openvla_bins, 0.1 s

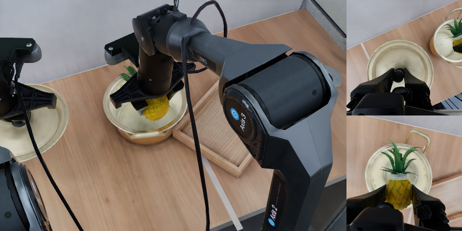R -41 -28 806, -10 45 89, 85 -43 31, 52. L -264 -2 711, 1 33 94, 100 2 -2, 24. Camera 725, 0 -58 -81

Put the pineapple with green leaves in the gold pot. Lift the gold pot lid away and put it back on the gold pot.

128 133 135 128 128 128 31 128 128 128 128 128 128 0
